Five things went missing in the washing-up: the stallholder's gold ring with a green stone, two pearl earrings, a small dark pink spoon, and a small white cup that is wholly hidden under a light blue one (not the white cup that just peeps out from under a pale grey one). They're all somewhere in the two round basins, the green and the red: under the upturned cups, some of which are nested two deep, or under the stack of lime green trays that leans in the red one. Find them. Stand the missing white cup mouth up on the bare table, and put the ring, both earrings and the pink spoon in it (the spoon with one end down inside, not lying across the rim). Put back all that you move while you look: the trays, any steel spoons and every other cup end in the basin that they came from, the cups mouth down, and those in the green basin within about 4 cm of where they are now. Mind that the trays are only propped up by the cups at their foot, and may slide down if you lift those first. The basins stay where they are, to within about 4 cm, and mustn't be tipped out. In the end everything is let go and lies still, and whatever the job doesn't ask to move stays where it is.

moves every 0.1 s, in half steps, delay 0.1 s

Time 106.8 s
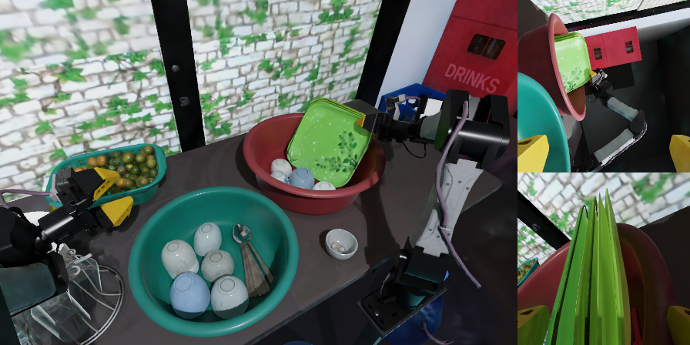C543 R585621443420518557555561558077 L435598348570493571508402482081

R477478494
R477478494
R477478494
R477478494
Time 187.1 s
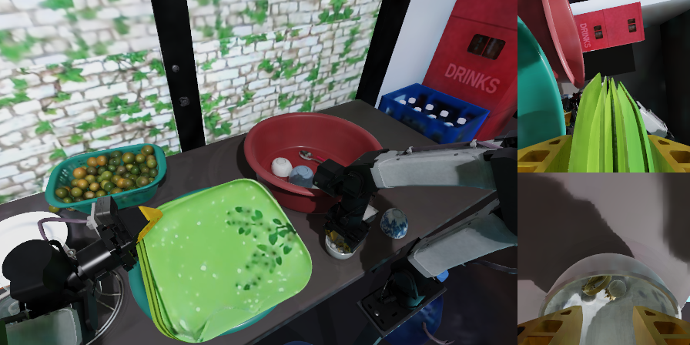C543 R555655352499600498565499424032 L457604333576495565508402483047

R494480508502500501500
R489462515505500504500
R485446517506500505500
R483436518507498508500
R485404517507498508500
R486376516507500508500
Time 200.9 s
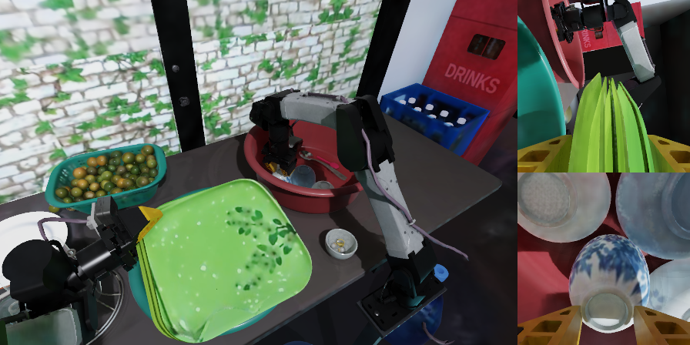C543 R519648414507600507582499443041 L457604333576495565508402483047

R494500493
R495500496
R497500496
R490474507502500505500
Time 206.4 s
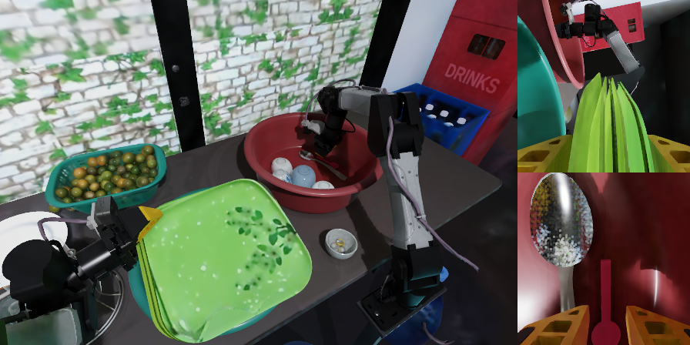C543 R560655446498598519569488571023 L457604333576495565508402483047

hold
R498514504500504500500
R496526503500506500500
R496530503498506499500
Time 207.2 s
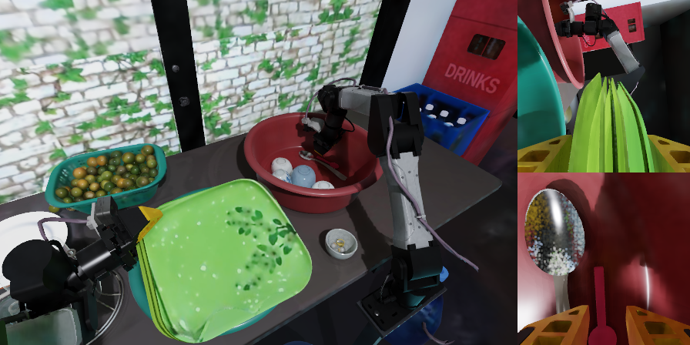C543 R560654448497597523572486568023 L457604333576495565508402483047

R503562495493500497500
R501570487488500497500
R503574484486500496500
R504574482486500496500
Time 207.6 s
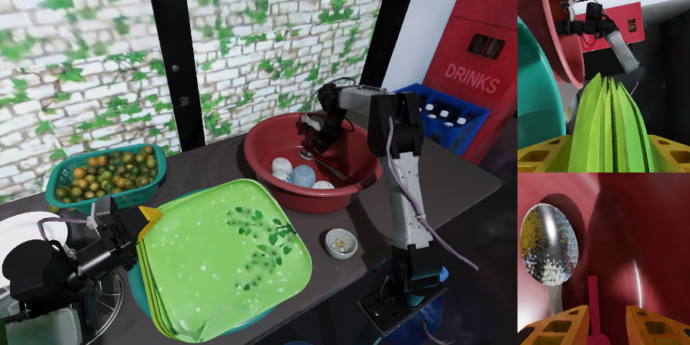C543 R560653450496597526572485568023 L457604333576495565508402483047

R502570481486500496500
R503566479485500495500
R503566479485500495500
R503566479485500495500
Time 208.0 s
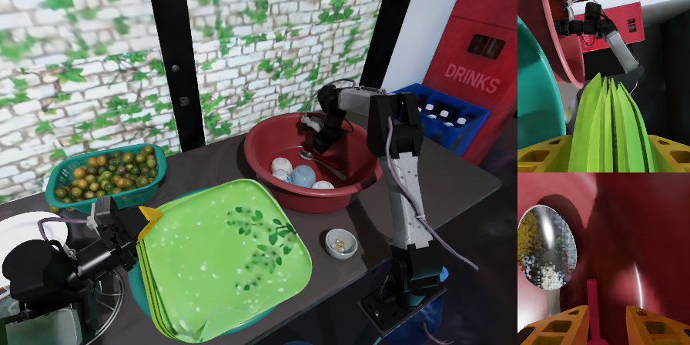C543 R560654451496597526572485568023 L457604333576495565508402483047

R505562480486500496500
R504550482488500497500
R503530488493500497500
R501514494
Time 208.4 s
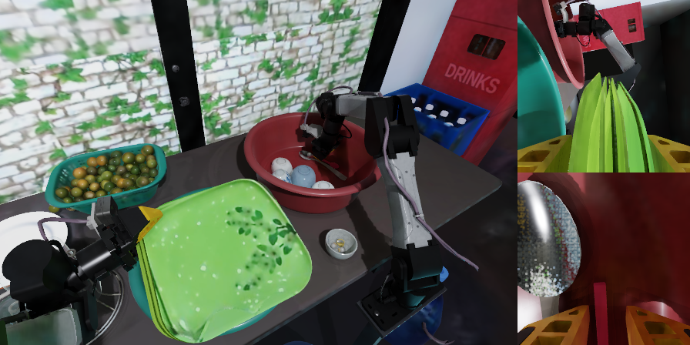C543 R560661449498598521572487568023 L457604333576495565508402483047

R500514496
R500514496
R500514496498500499495
R500512496497500501495
R501510494497500501491
R501508494496500500491
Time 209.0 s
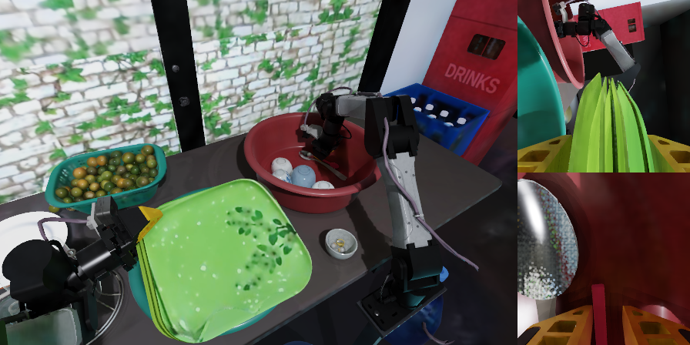C543 R560661449498598521572487568017 L457604333576495565508402483047

R500506496498500499493
R499502497498500499495
R499502497498500499495
R499500497500500500495
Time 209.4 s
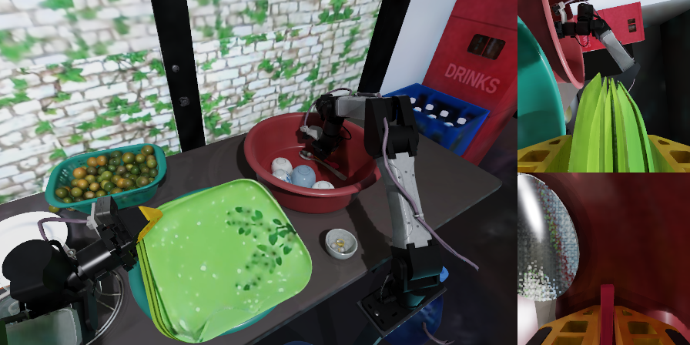C543 R560662449498598520572487568007 L457604333576495565508402483047

R499500497500498500495
R499502497498498499495
R499500497498498499506
hold
hold
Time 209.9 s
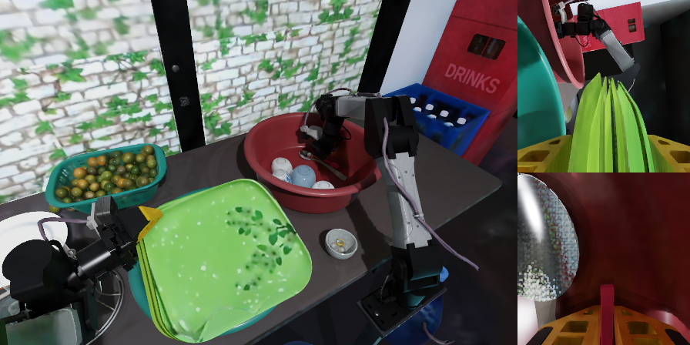C543 R560662449498598520572487568007 L457604333576495565508402483047

hold
R497484512504500502500
R494468522508500502500
R497452521510500502500
R497438521510500502500
R494392522515500509500
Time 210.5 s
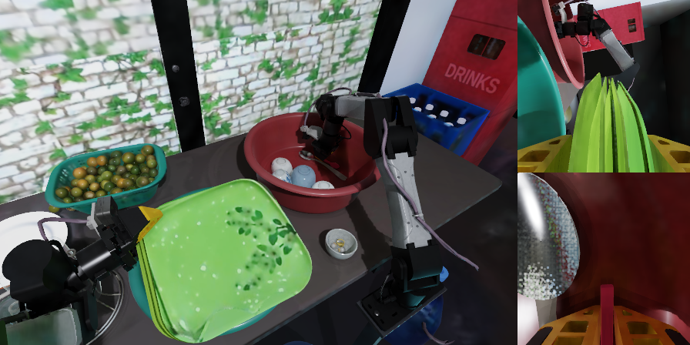C543 R561662448499598518572488568007 L457604333576495565508402483047

R493348530524500515500
R493362534526500514500
R490330535533500520500
R494348532530500516500
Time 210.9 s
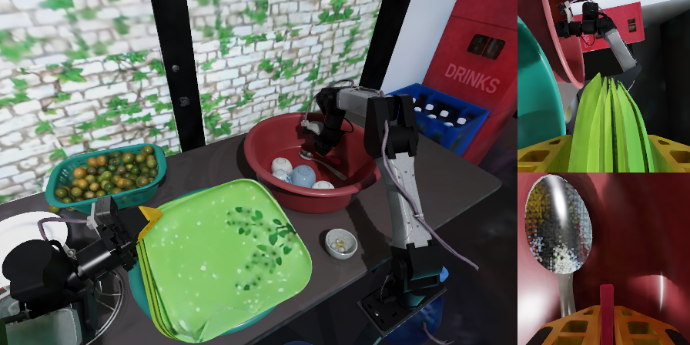C543 R560655447497599516572491569007 L457604333576495565508402483047

R496318533535502521500
R499344530532502517500
R499324513534502522500
R498350508531502519500
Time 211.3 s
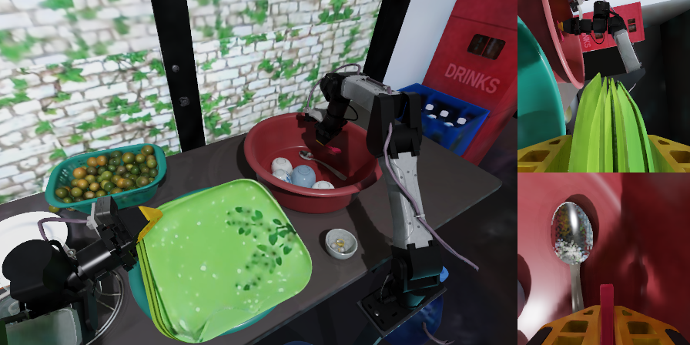C543 R559643448492598519572492569007 L457604333576495565508402483047

R497326496534502522500
R497352501529502518500
R498366477528502520500
R495378458528504520500
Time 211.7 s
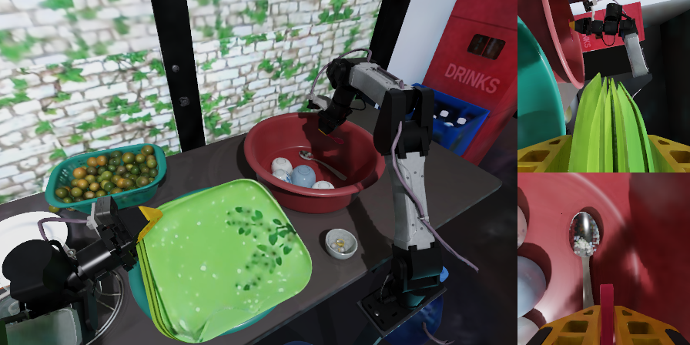C543 R558631446486596525573493568007 L457604333576495565508402483047

R494382433527504522500
R495396454525504518500
R491414447523504517500
R487436437521502516500
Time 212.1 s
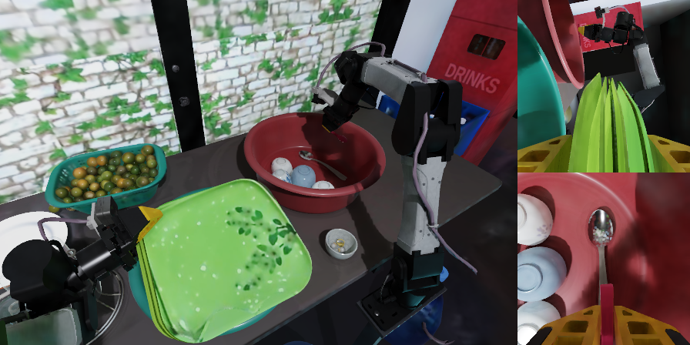C543 R558622437481593531574492567007 L457604333576495565508402483047

R488442417517502517500
R486432440519502516500
R480430442521502516500
R480440433521502516500
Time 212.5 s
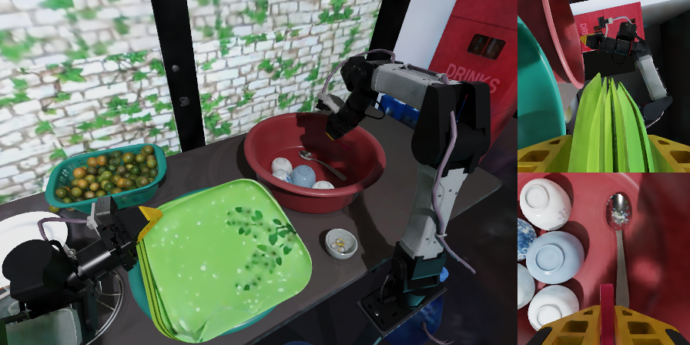C543 R558622426478592533575494566007 L457604333576495565508402483047

R480446416519502516500
R481442441519500516500
R480442442521502516500
R481450436521502516500
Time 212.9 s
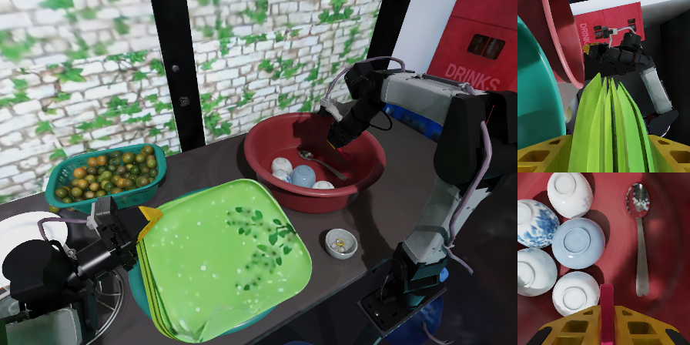C543 R556620414475590536575494566007 L457604333576495565508402483047

R480452416518502517500
R483448441519502516500
R482450443518502517500
R482458434518502517500
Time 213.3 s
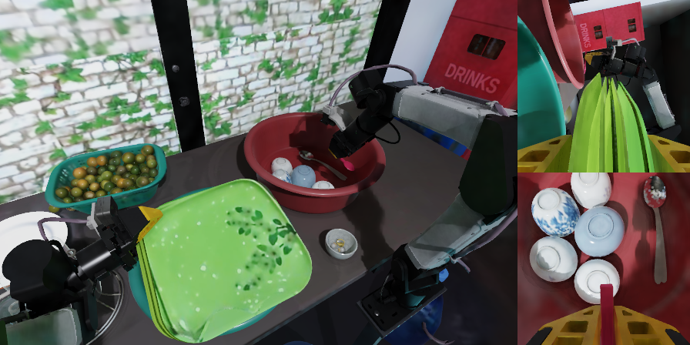C543 R554619403472588539575495566007 L457604333576495565508402483047

R481460418518500517500
R482454443519502516500
R486456445519504516500
R486464436515504516500
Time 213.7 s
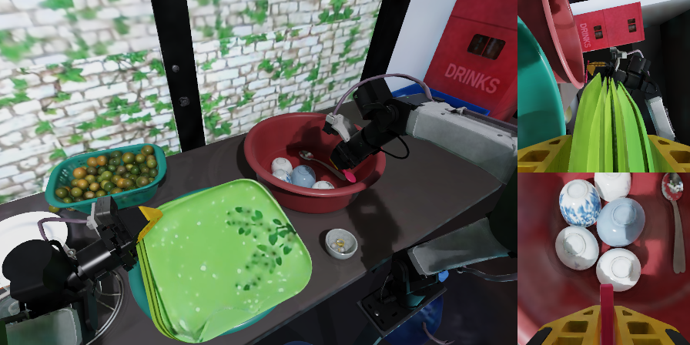C543 R552618390468585542575496566007 L457604333576495565508402483047

R488466422517504517500
R493464444516506514500
R497474441514508513500
R495482434514508513500
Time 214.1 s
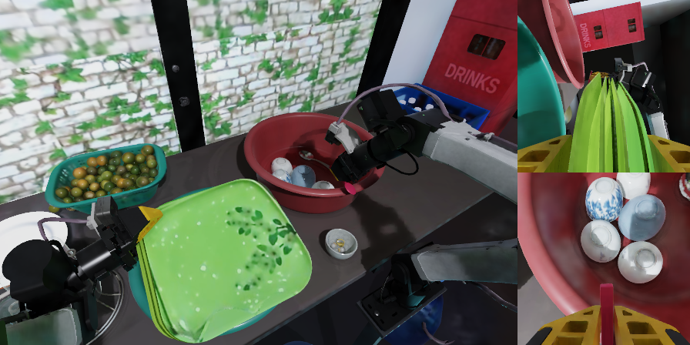C543 R549617380463582544574497567007 L457604333576495565508402483047

R495484421515508516500
R500478447516510514500
R503500460515512516500
R502526461515512516500
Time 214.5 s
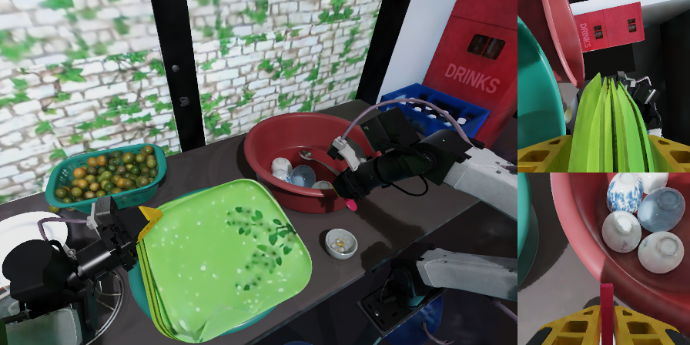C543 R547618367459578547573498568007 L457604333576495565508402483047

R500540453516510518500
R501514474514512518500
R504520495513514519500
R503534508515514520500
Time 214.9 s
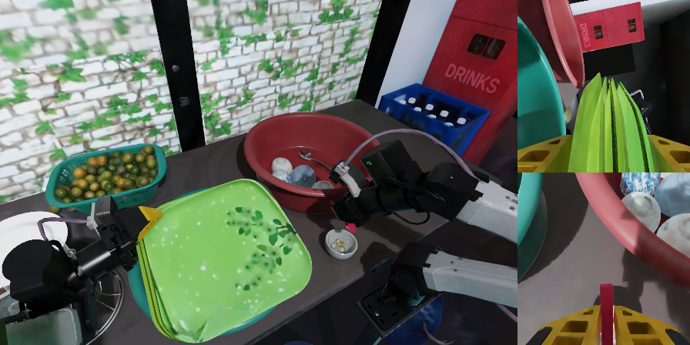C543 R547626359456576548573498569007 L457604333576495565508402483047

R504552502514508518500
R502532501512506517500
R500522504512506517500
R496514509514504518500
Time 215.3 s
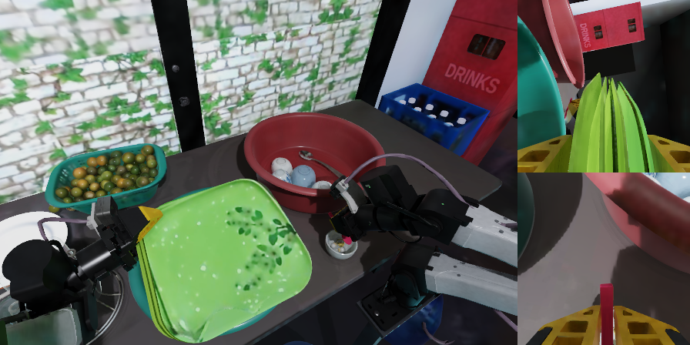C543 R548637359455572552575500566007 L457604333576495565508402483047

R497514507513504515500
R497508507511504514500
R496492509511504514500
R493488510511504514500
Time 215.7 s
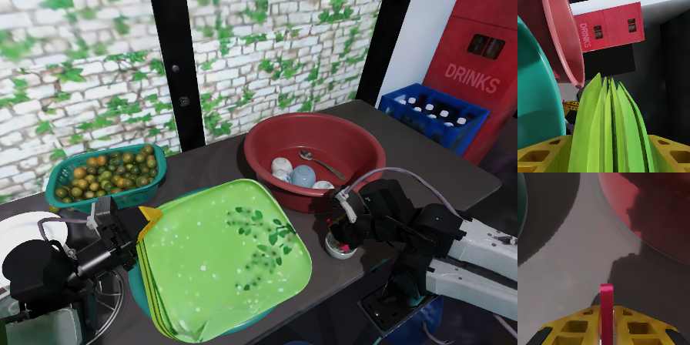C543 R548645358453570554576500565007 L457604333576495565508402483047

R492488512513504515500
R493492510511504514500
R494492508511504514500
R493484510512504512500
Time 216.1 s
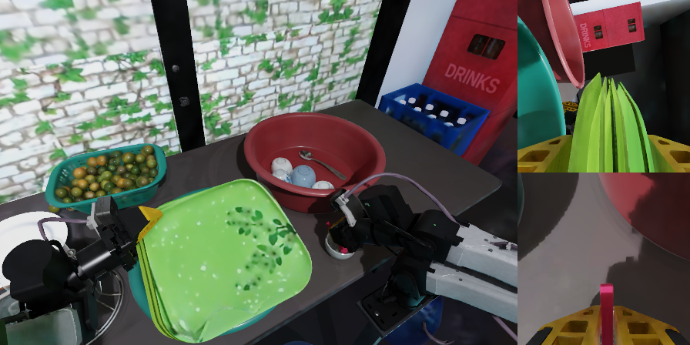C543 R548648358452569555576501565007 L457604333576495565508402483047

R493482510512502512500
R492484512511504514500
R492482512511504514500
R495478511510504511500
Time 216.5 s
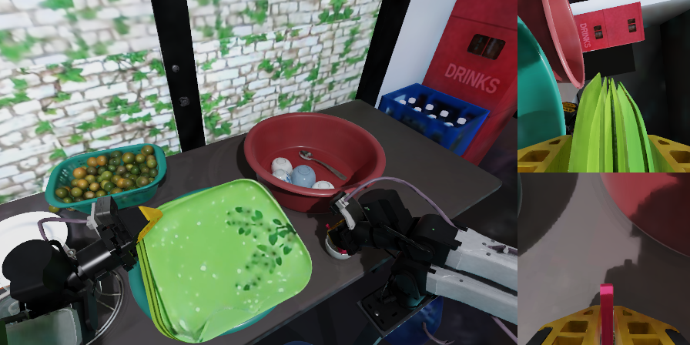C543 R548649358451568556576501565007 L457604333576495565508402483047

R495476511508504511500
R495476511508502511500
R495476511508502511500
R494476508508502511500
R494480508507502510500
